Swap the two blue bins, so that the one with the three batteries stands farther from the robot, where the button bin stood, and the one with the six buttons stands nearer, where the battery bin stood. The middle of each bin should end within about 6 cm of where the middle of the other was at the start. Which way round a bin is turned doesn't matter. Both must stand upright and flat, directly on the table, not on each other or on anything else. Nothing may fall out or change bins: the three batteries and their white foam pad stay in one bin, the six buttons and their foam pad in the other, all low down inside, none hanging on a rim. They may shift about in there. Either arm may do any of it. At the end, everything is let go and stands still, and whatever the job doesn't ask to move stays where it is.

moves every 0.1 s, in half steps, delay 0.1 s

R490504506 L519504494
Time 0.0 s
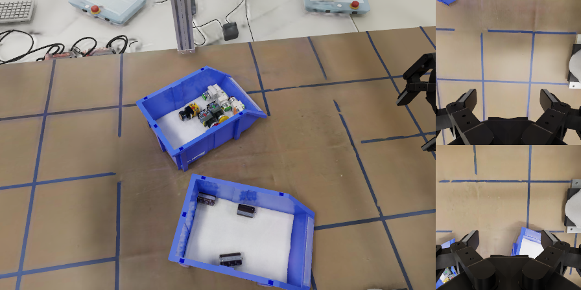C563 R584604312503600498516498401085e599531195 L399601286500600502518502402085e418532165

R481508512 L537508491
R470512521 L560512484
R467512524 L566514482
R465512525500498500500 L568514481500502500500
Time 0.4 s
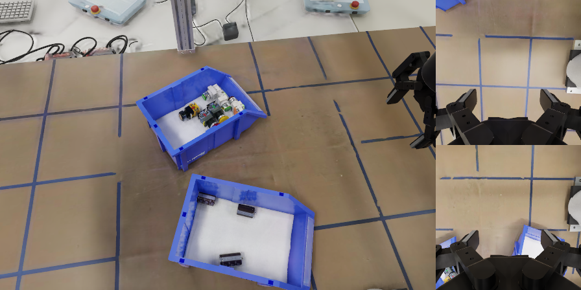C563 R579606315504600498516498401085e599530198 L408602284500600502518502402085e418533163

R466514522 L567516484
R466514522500496500500 L567516484500502500500
R467514524 L567516484500504500500
R465514525501496502494 L567516484502504499494
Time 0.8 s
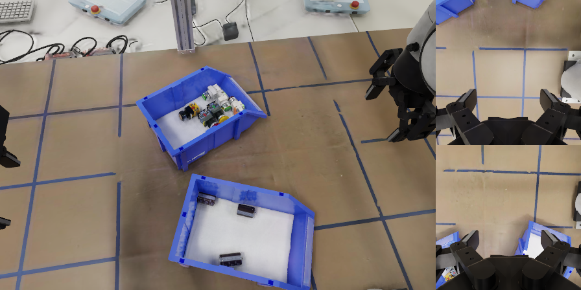C563 R572609319504600498519498402085e598527205 L422606280500600501515501401085e418536159

R467516524501494502494 L567516484502504499494
R466516522499494503494 L567518484500504500493
R467516524498494501500 L567518484500504500500
R465516525500494500495 L568518486499506498495
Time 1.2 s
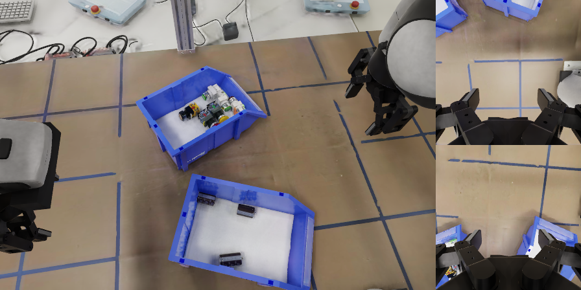C563 R566612324503600498523498403077e596525211 L436609276500600502512502401077e416537157

R465516525500492500500 L568518486499506498500
R468516522501492502495 L568518486500506500494
R469516524501492502500 L568520486500508500500
R467518524501492502495 L568520486500508500493
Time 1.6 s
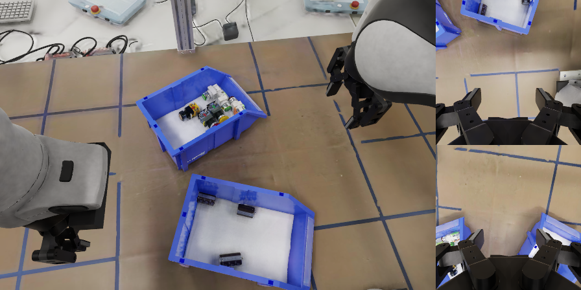C563 R559615328503600499529498404071e595524219 L450612273500600502506502400072e415537157

R464518523500490500500 L566522486500506500500
R467518524500490500493 L568520486500508500494
R469520524500490500500 L569520485499508498500
R469520525501490502495 L568520486499508498494
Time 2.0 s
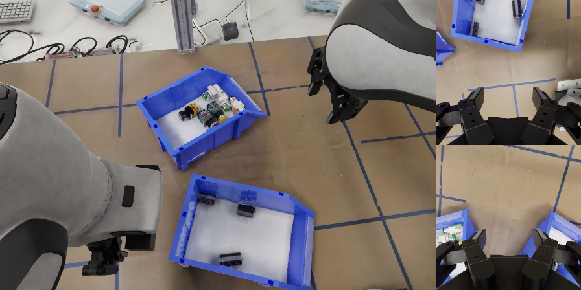C563 R551619333502600499535499406064e593523226 L463617269500600502500502400065e414535160

R467520524501490502500 L566522486498508501500
R467520524500490500495 L568522486498508501493
R466522522500490500500 L568522487500508500500
R469522525500490500494 L566524486500508500495
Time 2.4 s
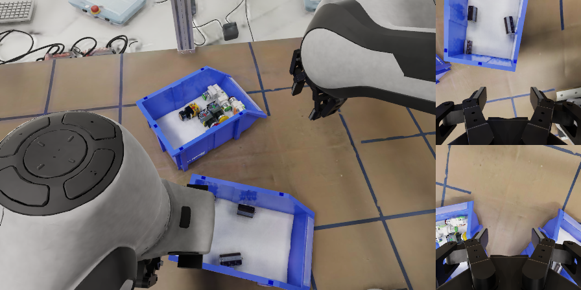C563 R544623337501600500542499409059e590523233 L477621266500600501493501400058e415532165

R471522525501490502500 L567524484500508500500
R469522524500490500500 L568524486497508499500
R469524524500490500500 L566524486499508498500
R469526524500490500500 L566526486500508500500
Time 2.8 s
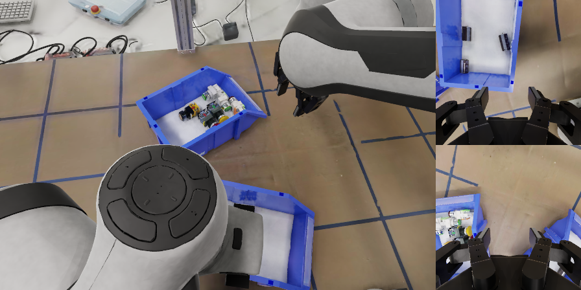C563 R538628341501600500549499413054e588524241 L490626262500600500487500401054e418529172

R469526525501490502500 L567528484500508500500
R469526524500492500500 L565528484498506501500
R469526524500494500500 L563528490500506500500
R469528524500494500500 L563530490
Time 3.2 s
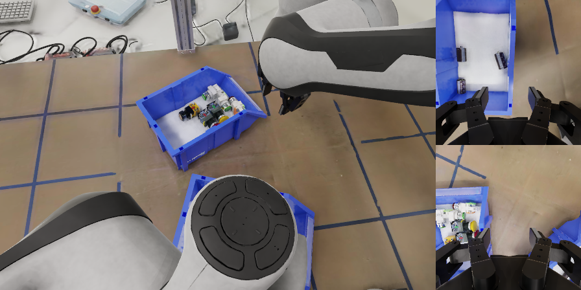C563 R531633346500600500555500417054e585525249 L503632259500600500481500402054e422526181

R470530523 L564532487500504500500
R470532523500496500500 L562534488
R472530522 L559530491
R483518516 L537518496
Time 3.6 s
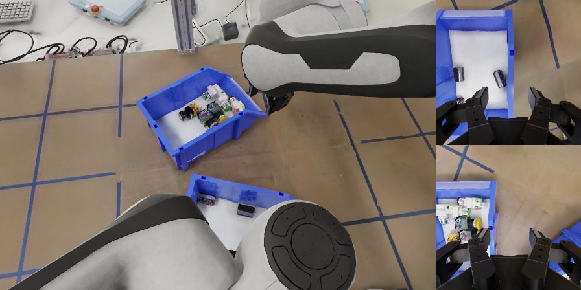C563 R525640350500600499558500418054e582528256 L516639256500600500478500402054e427525193

R486514512 L529516497
R487514512 L529516497
R484520513 L536520492
R487518512 L526516496
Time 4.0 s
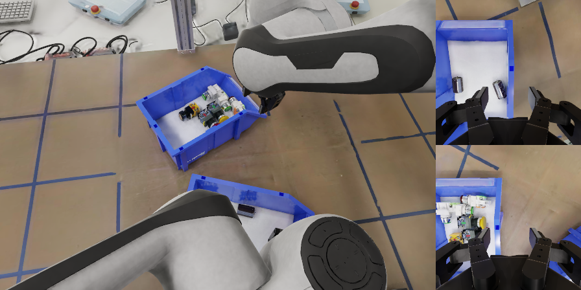C563 R522643352500600499558500419054e580529261 L523642254500600500478500402054e430524203

R494508507 L513508501
R493506505 L514506497
R493508505 L514506498
R492510507 L514510498
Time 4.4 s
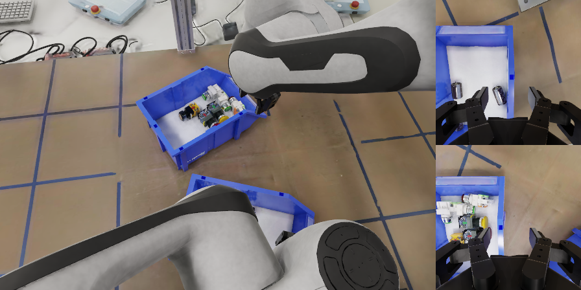C563 R520645353500600499558500419054e579531263 L526644253500600500478500402054e431525210

R495510509 L514510498
R494508507 L514508498
R494510507 L516506496
R495506504 L510504498
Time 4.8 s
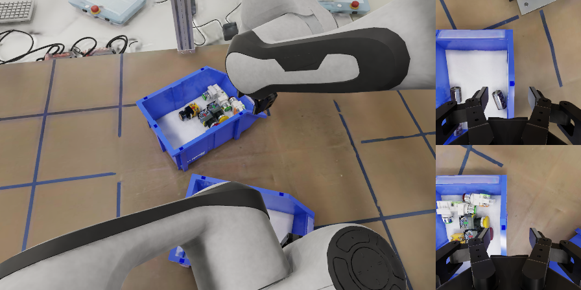C563 R519646354500600499558500418054e578532265 L528646253500600500478500402054e431526215

R498504505 L504502500
hold
hold
hold
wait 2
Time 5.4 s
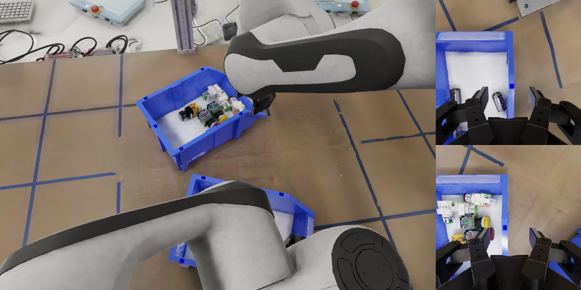C563 R518647354500600499558500418054e578532265 L529647253500600500479500402054e431526217

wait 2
R488510498 L489508500
R478520494 L478516500
R472540494 L472532501
R474550495 L475540502500498500500
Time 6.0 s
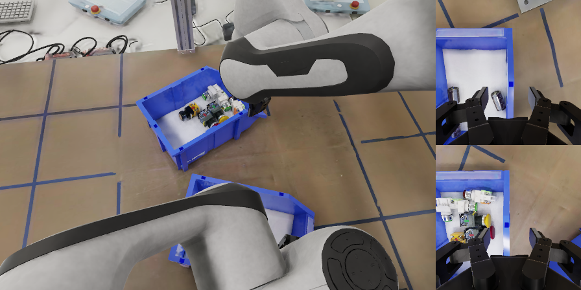C563 R515650354500600499558500418054e576533267 L527649253500600500479500402054e431526217

R487558501 L486548502
R494554500 L494548502
R499532503 L501532502
R500524500 L499526503
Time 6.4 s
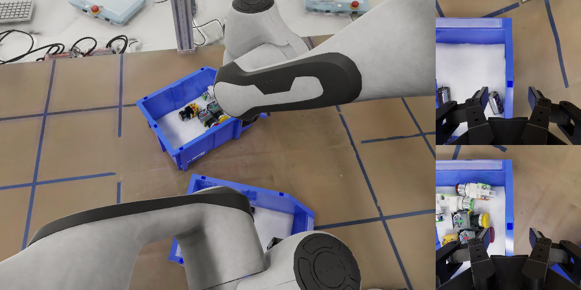C563 R513661353500600499558499418054e574537273 L524658253500600499479499402054e432528224

R500524500 L500526500
R500532500 L499532498
R501528502 L501526502
R500512500 L500512504
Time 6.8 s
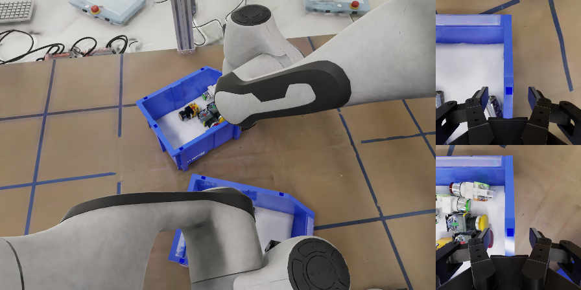C563 R513667353500600499558499418054e572539275 L524664253500600499479499402054e434530230

R502506499 L500508500
R502510499 L500510500
R502516499 L501516502
R500518500 L500516500
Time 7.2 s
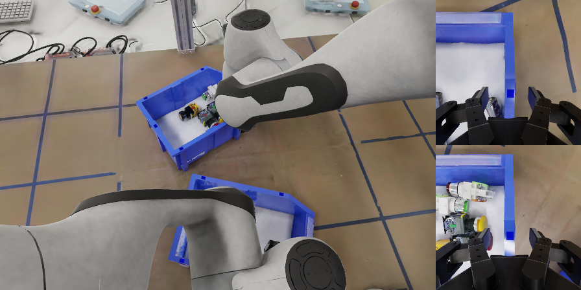C563 R513669353500600499558500418054e572540276 L524666253499600500479500402054e435531232

R500514500 L500514500
R501508502 L501508502
hold
hold
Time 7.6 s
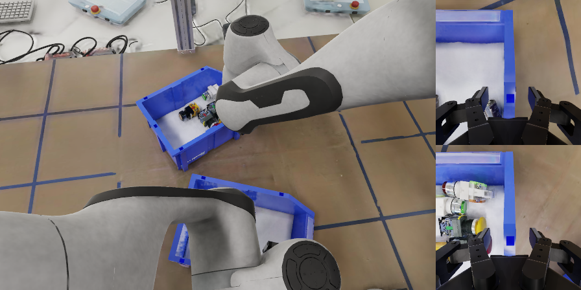C563 R513672353500600499558500418054e571541277 L524669253500600500479500402054e436532234

hold
hold
hold
R500500500502502499460 L500498500500500500460
R500500500502502499460 L500498500500500500460
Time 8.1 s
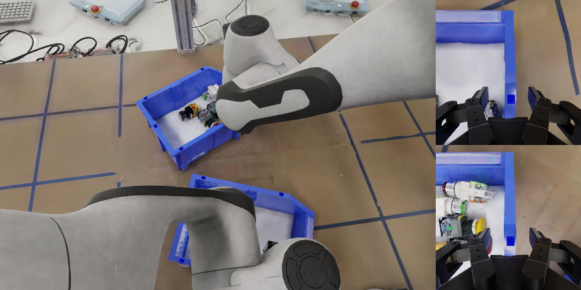C563 R513672354500600500558500418052e571541277 L524669253500600500479500402053e436532234

R501500497500500500460 L500498500500500500460
R502500499500500500460 L500500500500500500460
R502498499500500500469 L500500500500500500466
R499498498500500500479 L500500500500500500474
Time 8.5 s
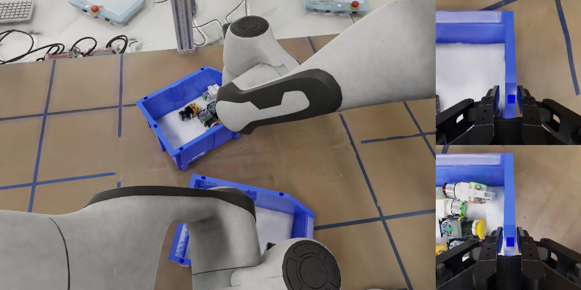C563 R513672354500600500557500418017e571541277 L524669253500600500479500402021e436532234

R499498498500500500487 L498500501500498500483
R499498498500500500487 L498500501500498500487
R499498498500500500487 L498500501500500500487
L500500500500500500487
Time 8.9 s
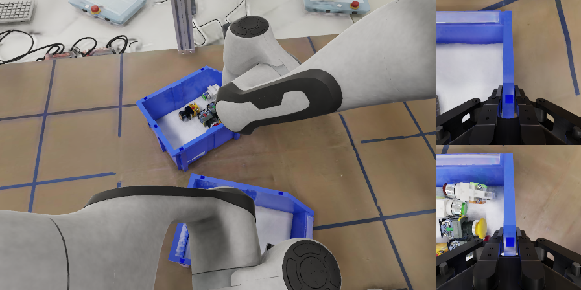C563 R513672353500600500557500418014e571541277 L524669253500600500480500402013e435532234

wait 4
R498490501 L500490500
R500480500 L500480500
R500464500 L499464498
R501454502 L501452497
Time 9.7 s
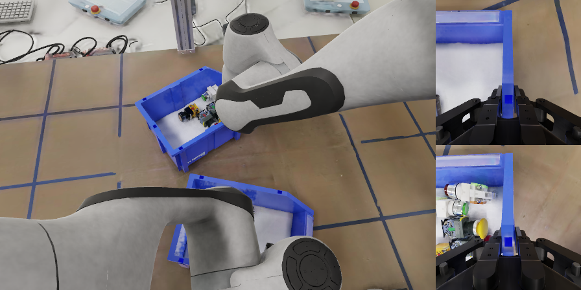C563 R513669353501600500557500418014e572540276 L524667253500600500480499402013e435531231

R498448505 L502448499
R500448504 L501448502
R499472503 L501470502
R500490504 L503488501
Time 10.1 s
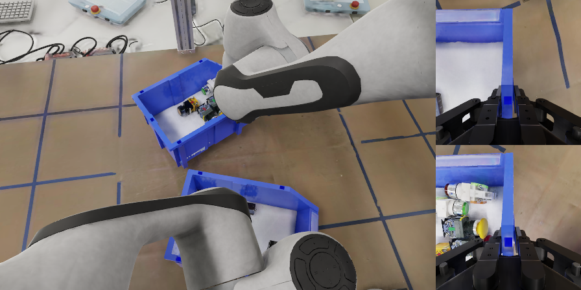C563 R513660353501600500557500418014e573537272 L523658253500600500480500402013e432527223

R498502505 L504500500
R499500507 L505498502
R497496508 L506496504
R500498504 L503496501
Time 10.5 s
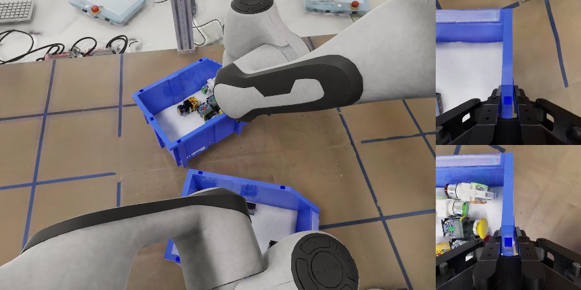C563 R513660353501600500557500418014e574536271 L524657253500600499480499402013e432527222

hold
hold
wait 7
R513500501 L482500503
R527500502 L462500507
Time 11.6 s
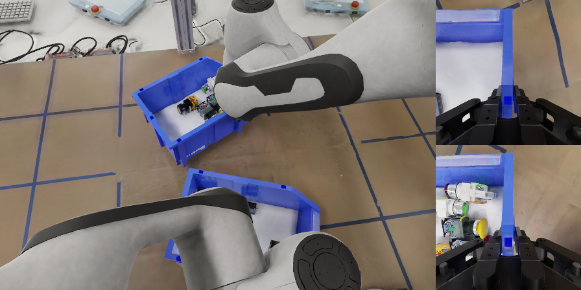C563 R513660353500600500557500418014e574536271 L524657253500600500480500402013e432527220

R543500500 L439500510
R549498497 L436502507
R550496495500502500490 L433500506
R550498495 L433500510
